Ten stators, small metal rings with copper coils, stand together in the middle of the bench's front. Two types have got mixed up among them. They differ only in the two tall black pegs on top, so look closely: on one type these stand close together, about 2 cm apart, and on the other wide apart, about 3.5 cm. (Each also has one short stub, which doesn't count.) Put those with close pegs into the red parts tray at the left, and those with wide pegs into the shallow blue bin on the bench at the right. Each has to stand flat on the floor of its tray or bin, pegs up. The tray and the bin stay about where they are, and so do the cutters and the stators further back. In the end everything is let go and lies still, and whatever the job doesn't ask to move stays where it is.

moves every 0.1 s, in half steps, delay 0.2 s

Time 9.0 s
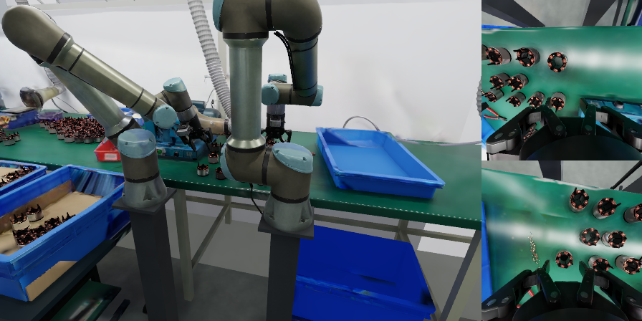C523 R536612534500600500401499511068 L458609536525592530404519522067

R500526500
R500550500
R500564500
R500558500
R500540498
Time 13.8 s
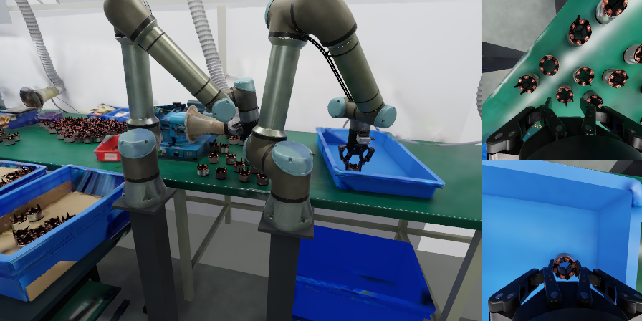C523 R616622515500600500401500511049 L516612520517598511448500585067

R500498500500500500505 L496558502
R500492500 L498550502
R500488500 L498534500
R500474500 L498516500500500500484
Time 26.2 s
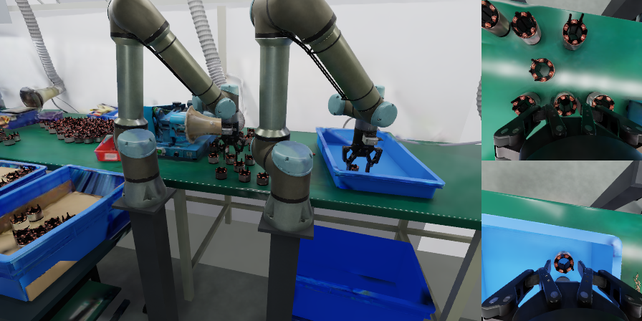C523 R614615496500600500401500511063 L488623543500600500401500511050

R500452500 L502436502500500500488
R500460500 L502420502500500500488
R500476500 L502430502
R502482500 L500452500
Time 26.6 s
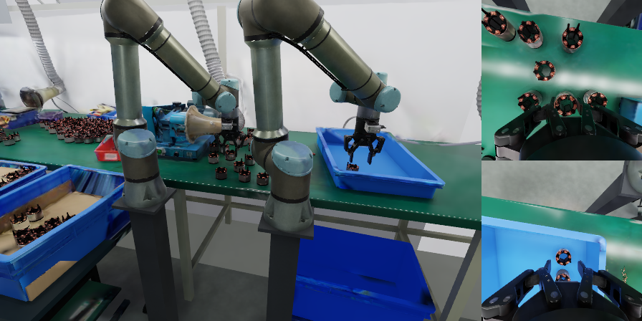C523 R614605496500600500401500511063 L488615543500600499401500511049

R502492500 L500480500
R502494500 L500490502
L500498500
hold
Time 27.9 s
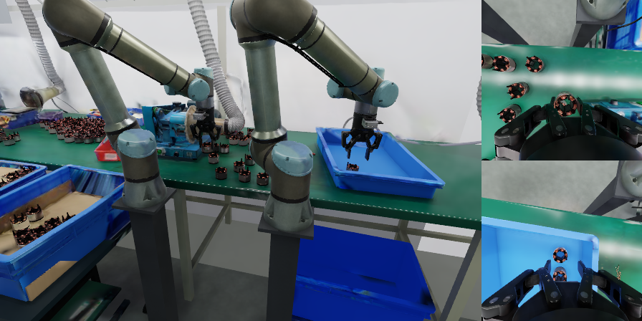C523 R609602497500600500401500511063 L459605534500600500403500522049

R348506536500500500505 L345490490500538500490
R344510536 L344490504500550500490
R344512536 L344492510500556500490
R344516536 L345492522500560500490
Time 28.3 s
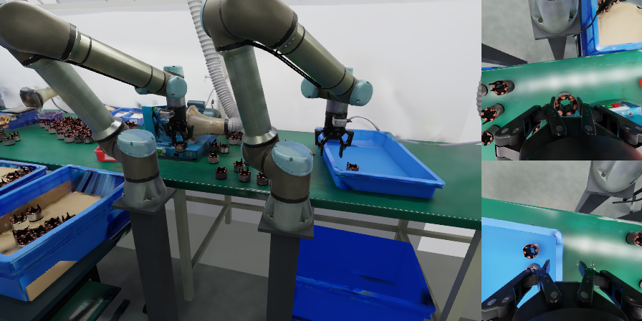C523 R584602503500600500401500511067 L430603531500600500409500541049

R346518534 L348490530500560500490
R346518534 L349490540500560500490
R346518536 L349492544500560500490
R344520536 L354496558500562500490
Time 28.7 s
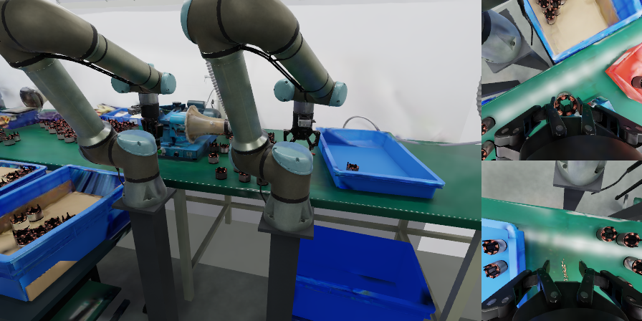C523 R555605510500600500401500511068 L402602536500600500431500572049

R346520536 L359498567500566500490
R346520536 L370502582500574500490
R348520536 L379504590500582500490
R366518533 L405506590500576500490
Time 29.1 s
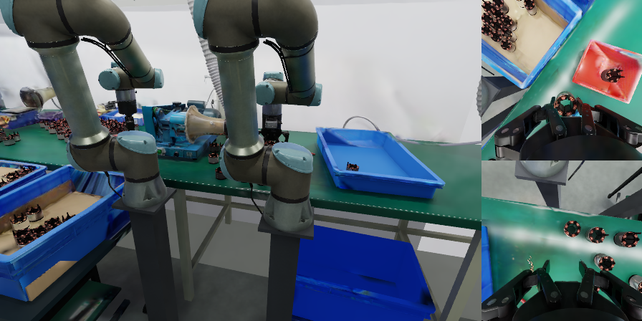C523 R526608517500600500401500511068 L375601547500600500466500594049

R384514527 L424508584500566500490
R421510520 L455506560500544500490
R447508512 L471506542500528500490
R478504506 L489502517500512500490
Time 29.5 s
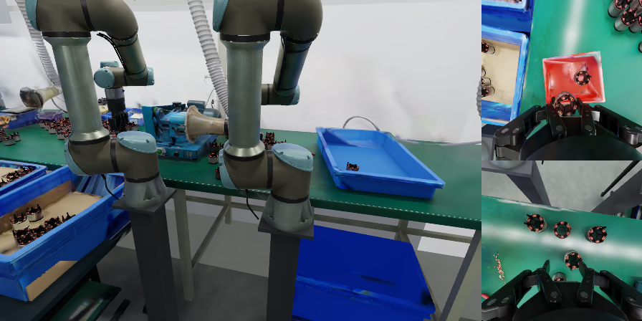C523 R503611523500600500401500511068 L358602562500600500511500599049

R490502501 L495502508
hold
hold
hold
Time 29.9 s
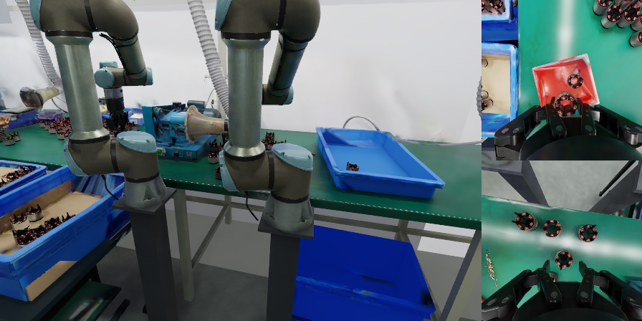C523 R498612524500600500401500511068 L356602566500600500520500598049

R500516500 L498512502500498500490
R500528500 L500526504500496500490
R500552500 L500554502
R502564498 L502574500
R502558498 L500578500
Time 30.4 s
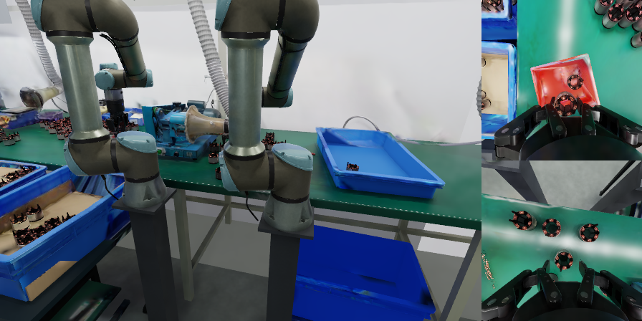C523 R498615524500600500401500511068 L356605567500600500518500598049

R502540498 L500568500
R500516500500500500484 L502548498
R500506498500500500484 L502536498
R500498500500500500470 L502518498500498500514
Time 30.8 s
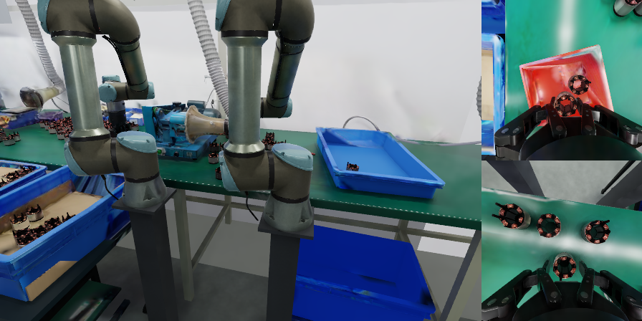C523 R498624524500600500401500511067 L356618567500600500518500598049

R500498500500500500485 L500508500500498500506
R500482500500500500486 L502500498500498500506
R500466500500500500488
R500436502500500500488 L500482498
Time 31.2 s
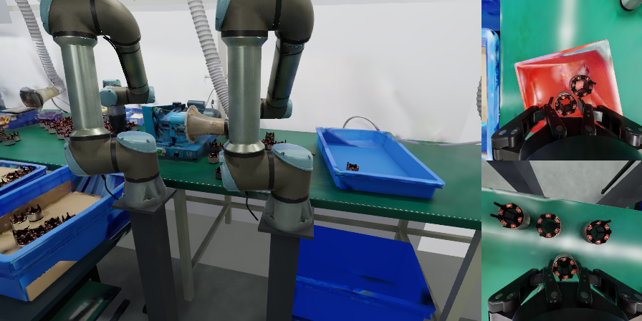C523 R498624524500600500401500511049 L356621567500600500517500599056

R500422500500500500488 L500466498
R500430502 L500434500
R500452500 L500416502
R500480500 L500426502
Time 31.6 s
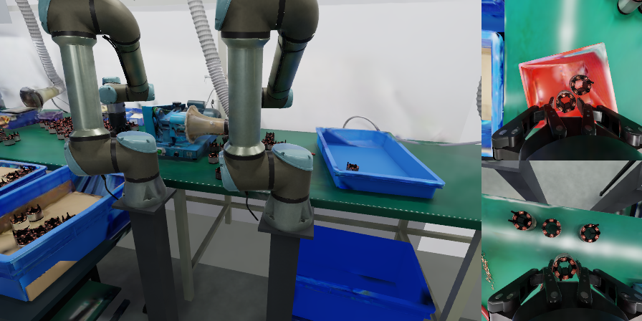C523 R498613524500600500401500511049 L356617566500600500517500599055

R500490500 L500450500
L500480500
L500490500
hold
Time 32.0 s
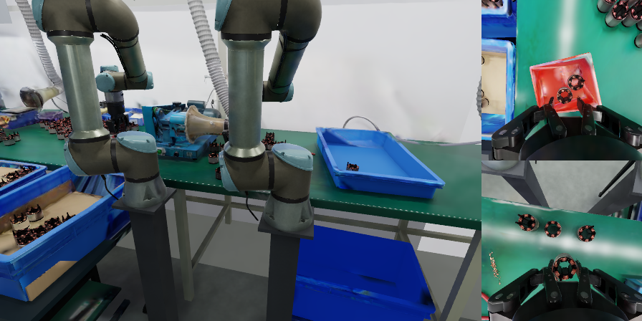C523 R498609524500600500401500511049 L356606567500600500517500599055

hold
R518496503 L507498483
R536494503 L514498469
R583490508 L539498431500500500507
R615486507 L559498405500498500507
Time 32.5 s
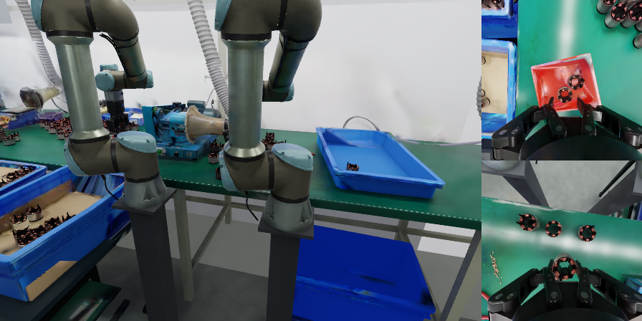C523 R500608524500600500401500511049 L356605565500600500517500599055

R643482511 L588498391500498500512
R649480510 L602500396500498500506
R653480510 L621502410500498500505
R655480510 L630502422
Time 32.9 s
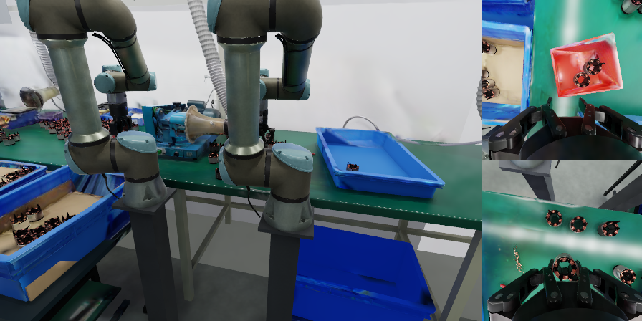C523 R521606526500600500401500511049 L368605548500600500516500599064

R655478512 L642504441
R656478514 L645504450
R653482512 L647506458500498500500
R653484512 L647506458
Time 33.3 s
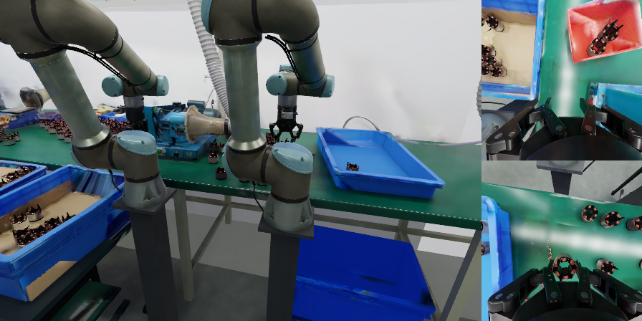C523 R550602528500600500401500511049 L393605535500600500515500599067

R653488512 L647508458500496500500
R655490512 L647508458
R655494512 L645510456
R655498512 L645510454
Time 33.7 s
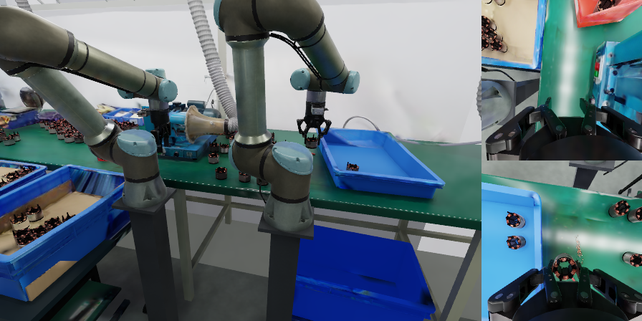C523 R578598530500600500401500511049 L420606528500600500514500599067

R651512512 L645512452498498500500
R647524510 L645514450
R605566508 L642514449
R565600505 L642514447500498500500
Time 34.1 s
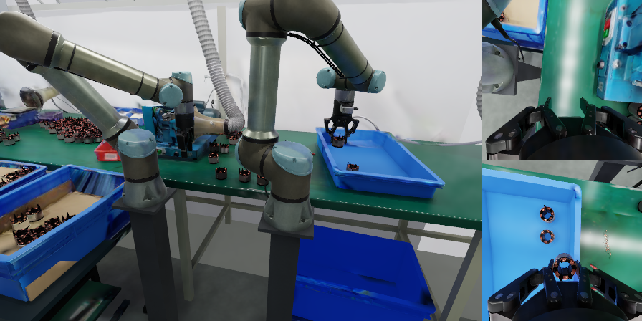C523 R607599532500600500401500511049 L447608519500600500513500599067

R520610502 L623512452
R508592501 L605512458
R498564500 L570508472
R498548498 L547506482
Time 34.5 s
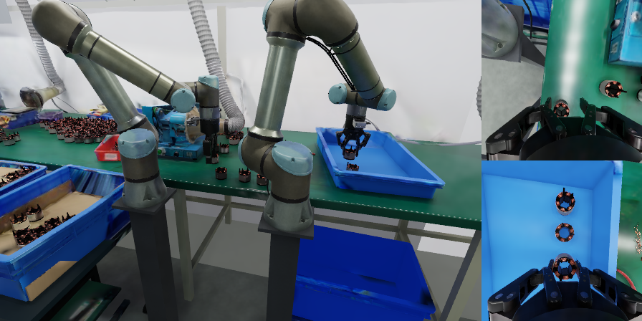C523 R618615533500600500401500511049 L472611510500600500512500599067

R498524500 L519502492
R498512500 L510500497
hold
hold
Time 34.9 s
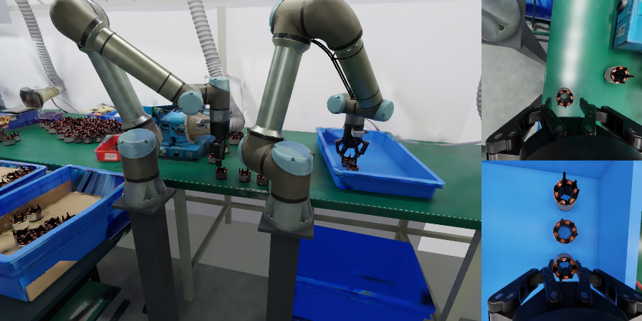C523 R618622533500600500401500511049 L479612507500600500512500599067

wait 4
R500502500500500500514 L500512500
R500502500500500500513 L498524500
R500500500500500500513 L496546500
R500498498500500500505 L496558500
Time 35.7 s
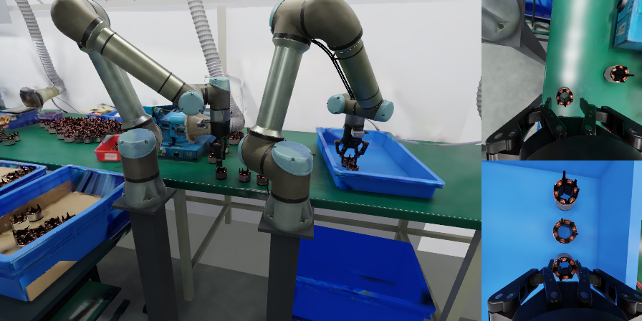C523 R618622533500600500401500511054 L480613507500600500512500599067

R500494498 L498550500
R500488500 L498534498
R500472500 L498514498500498500484
R502460502 L496508498500498500484
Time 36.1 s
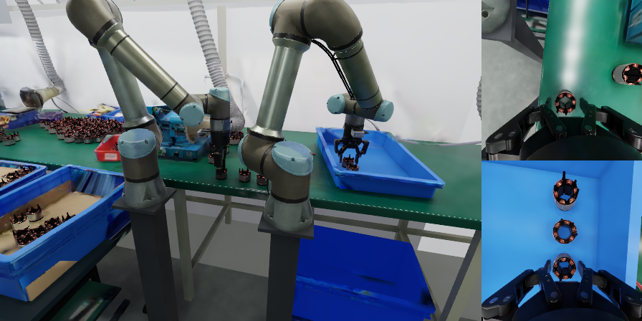C523 R618622533500600500401500511063 L480621507500600500512500599067

R502444500 L498500500500498500470
R502436502 L498498500500500500484
R502436502 L500482500500500500486
R502442502 L500466500500500500487
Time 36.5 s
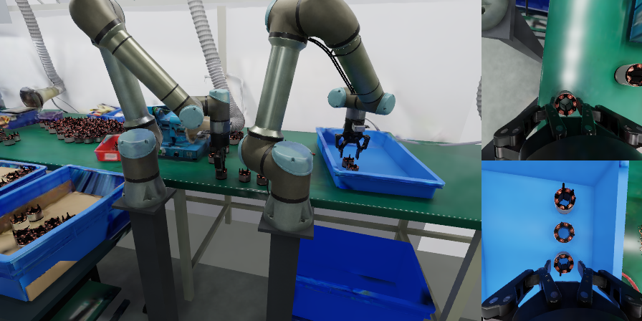C523 R618615533500600500401500511063 L480622507500600500511500599051

R502454500 L500438500500500500487
R502458500 L500422500
R502472500 L500430500
R502480500 L500454500
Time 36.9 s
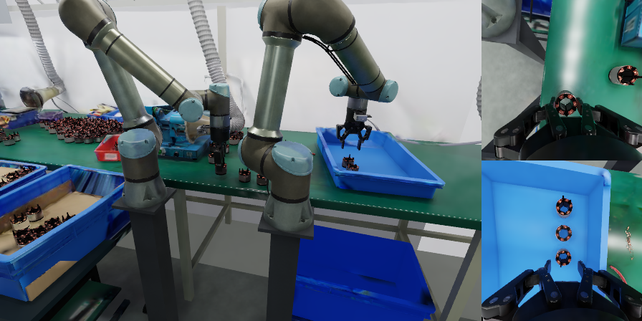C523 R618605533500600500401500511063 L480615507500600500511500599050

R502492500 L498482500
R502494502 L500492500
R502496502
hold
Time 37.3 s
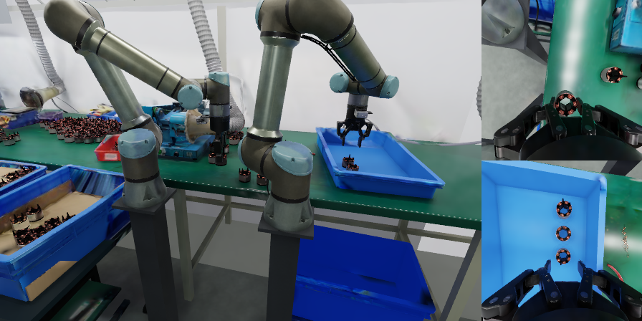C523 R618603533500600500401500511063 L480607507500600500511500599050

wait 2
L485498507
L471498514500498500490
L430496532500494500490
L401494546500492500490
R486500501 L372492556500490500490
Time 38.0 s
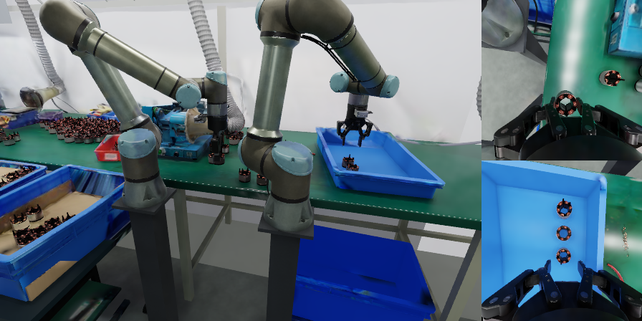C523 R618602533500600500401500511063 L476607509500600500510500599050

R470500502 L366492559500490500490
R434502503 L360492555500490500490
R410500507 L360490555500490500490
R384502509 L359490549500490500490
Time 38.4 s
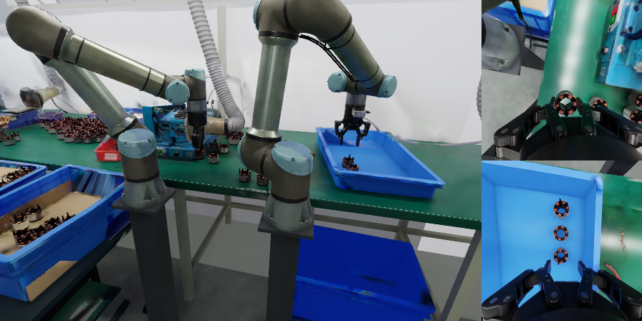C523 R615602534500600500401500511063 L454605519500600500504500600050

R376502510 L357492547500490500490
R368506508500500500505 L357490545500490500490
R368506510500500500505 L357490543500490500490
R366512511 L357490541500490500490
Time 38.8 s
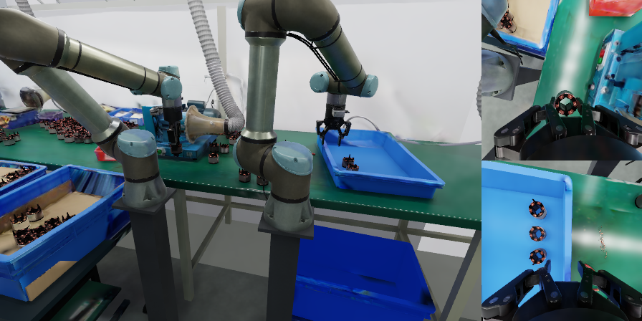C523 R594602535500600500401500511063 L427603528500600500497500600050

R366514511 L355490538500490500490
R366516509 L355492542500490500490
R368516508 L357494545500490500490
R368518508 L360498551500490502490
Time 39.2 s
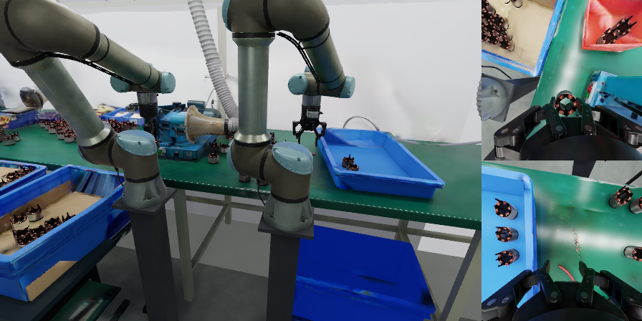C523 R569604537500600500401500511068 L401601536501600500491500600050

R368518510 L360500555500490502490
R368518510 L362502561500490500490
R368520508 L365504567500490500490
R374520508 L371506570500490500490
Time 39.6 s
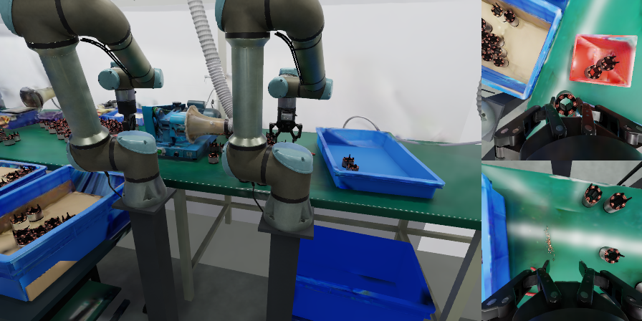C523 R544607539500600500401500511068 L375601545500600500484500599050

R378520508 L371508574500490500490
R396516508 L389508567500492500490
R412514507 L406508558500494500490
R442510505 L441506539
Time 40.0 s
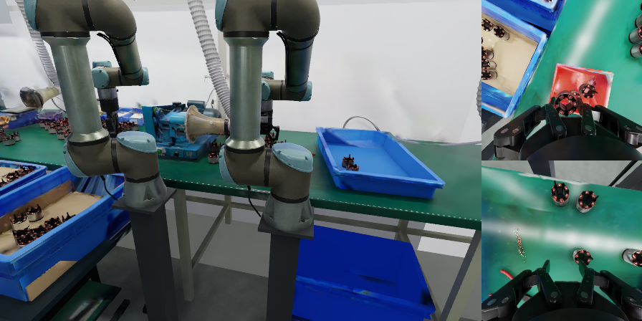C523 R521610541500600500401500511068 L351601559500600500478500598050

R460508503 L458504525500496500490
R484504501 L485502509
R494504500 L492502503
hold
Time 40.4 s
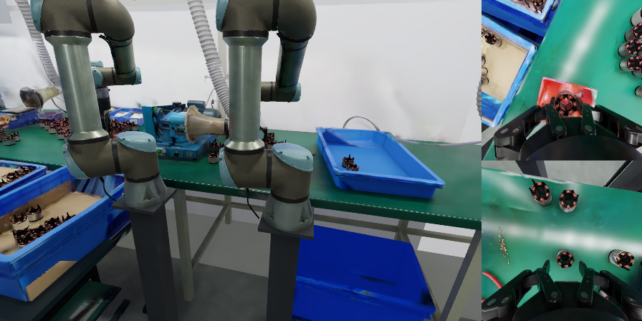C523 R510611542500600500401500511068 L340602566500600500476500597050

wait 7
R500514500 L498514500
R500526500 L498526500
R500550500 L498554500
R500562500 L500572500
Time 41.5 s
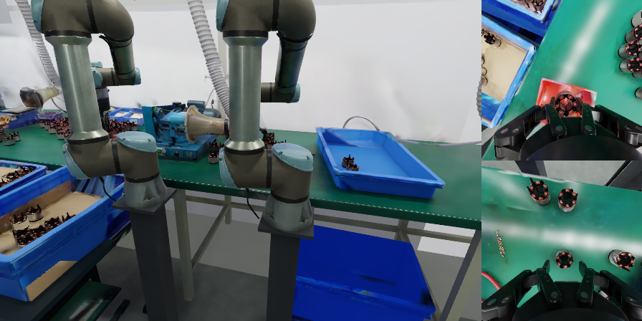C523 R510613542500600500401500511068 L340604566500600500475500597050

R500556500 L500576500
R500538500 L500566500
R500516500500500500484 L500546500
R500506500500500500484 L500534500
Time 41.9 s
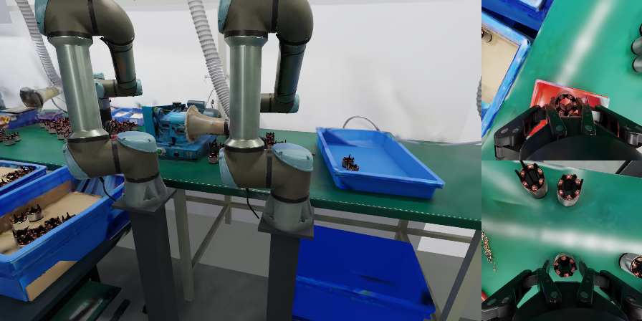C523 R510623542500600500401500511068 L339616566500600500475500597050

R500498500500500500470 L500514500500502500514
R500496500500500500485 L500506500500502500505
R500480500500500500486 L500500500500502500505
R500464502500500500489
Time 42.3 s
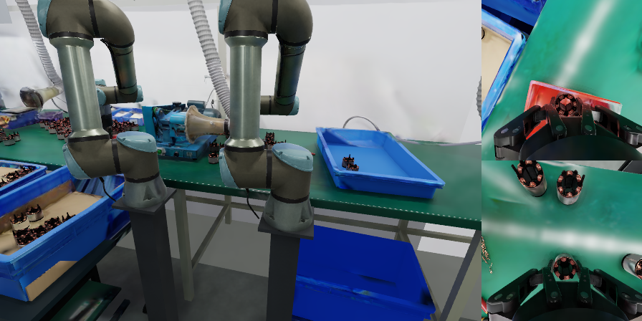C523 R510624542500600500401500511050 L339621566500600500475500597054

R500436502502500500489 L500482500
R500420502502500500489 L500466500
R500428502 L500434500
R500450502 L500416502
